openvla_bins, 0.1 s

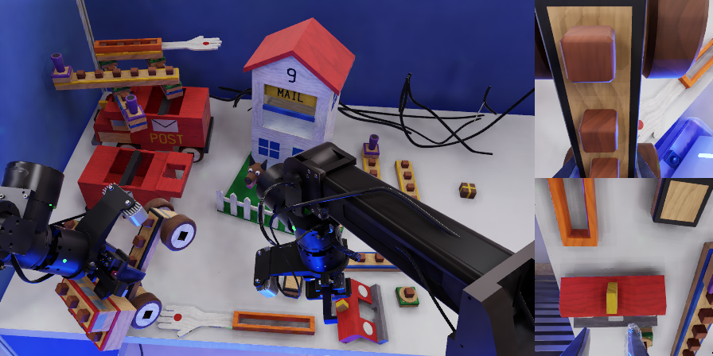R 98 163 693, 23 66 71, 4 -74 67, 22. L -196 129 670, 52 32 79, 69 39 -61, 31. Camera 701, 3 -68 -73

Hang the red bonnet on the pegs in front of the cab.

128 128 128 128 128 128 62 126 126 129 103 104 101 0
